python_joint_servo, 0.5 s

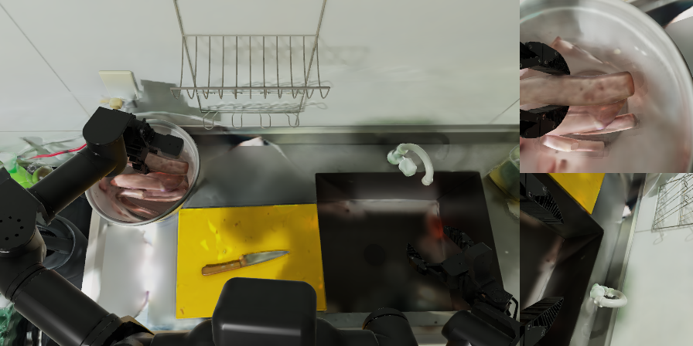R joints 36 -10 -58 -140 -8 42 70, 277 -433 171, 77 32 -55, 39 -92 1, 105. L joints 79 126 67 -93 7 20 -71, 507 319 131, 2 3 -100, -96 29 -1, 46. Camera 70 20 1239, 34 -2 -94, -1 -100 2
right.servo_j([0.623, -0.170, -1.019, -2.449, -0.148, 0.740, 1.215])
right.gripper.move(0.105)
left.servo_j([1.371, 2.190, 1.165, -1.621, 0.126, 0.351, -1.241])
left.gripper.move(0.046)

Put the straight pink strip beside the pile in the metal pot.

left.servo_j([1.379, 2.192, 1.160, -1.620, 0.125, 0.350, -1.239])
left.gripper.move(0.000)
